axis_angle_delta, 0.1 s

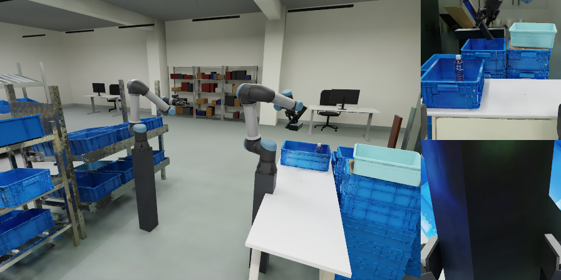R 492 -713 451, 44 -22 -87, -58 -81 -9, 63. L 381 304 549, 6 -99 -11, -100 -6 -1, 85. Camera -1595 -878 863, 87 41 -29, 42 -91 0

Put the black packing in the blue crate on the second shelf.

right position: -1.3 13.3 0.9; rotation: 0.01 0.06 1.00 23.8; gripper: 4.5
